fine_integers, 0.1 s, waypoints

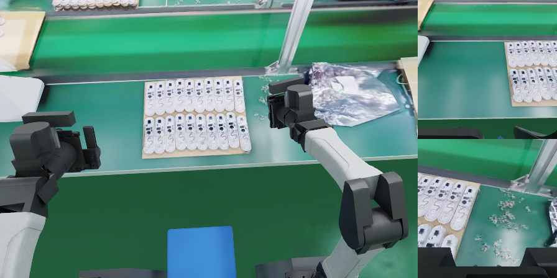R 491 -230 94, 74 17 -65, 22 -98 0, 27. L 333 302 241, 75 -2 -66, -2 -100 0, 73. Camera 41 -3 916, 42 -1 -91, -5 -100 -1
49053,-23014,9399,-27527,-3020,-12729,2720,33262,30158,24150,28546,-262,12828,7338

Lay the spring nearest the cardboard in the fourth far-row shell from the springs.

52546,-20625,4762,-27394,-3653,-12361,2426,33260,30158,24146,28547,-262,12826,7338
